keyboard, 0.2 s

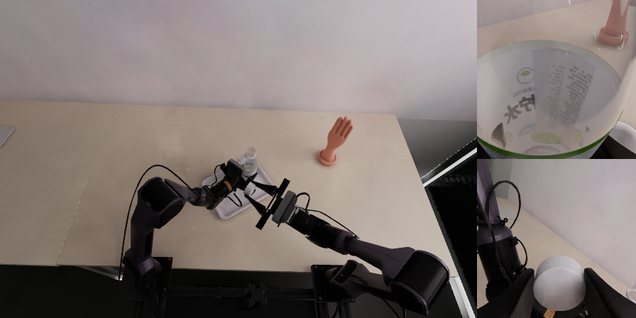R 60 687 315, -84 -3 55, 54 -24 81, 39. L 64 870 486, 64 35 68, 72 1 -69, 59. Camera 951, 2 85 53, 100 -3 0

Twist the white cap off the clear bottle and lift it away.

R> s1 k1 j1 x11 L> x6
